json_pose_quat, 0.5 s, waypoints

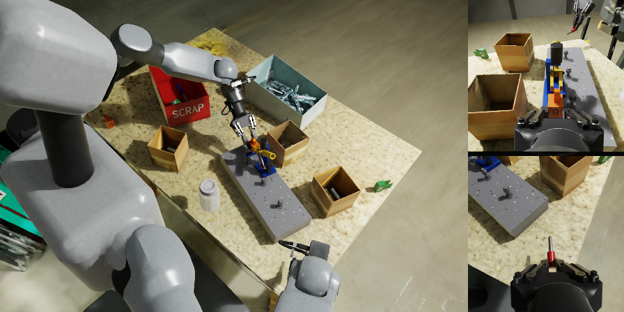R 340 -375 87, 40 21 -89, 48 -88 0, 15. L 552 28 89, -19 -75 -63, -97 25 0, 27. Camera -48 -480 1045, 43 44 -79, 71 -70 0
{"right": {"position": [0.340, -0.375, 0.087], "rotation": [0.056, -0.943, -0.239, -0.225], "gripper": 0.015}, "left": {"position": [0.552, 0.028, 0.089], "rotation": [0.341, 0.552, -0.713, 0.265], "gripper": 0.027}}

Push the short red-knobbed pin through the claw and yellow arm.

{"right": {"position": [0.397, -0.189, 0.105], "rotation": [0.279, -0.888, -0.157, -0.331], "gripper": 0.000}, "left": {"rotation": [0.340, 0.552, -0.713, 0.266], "gripper": 0.000}}
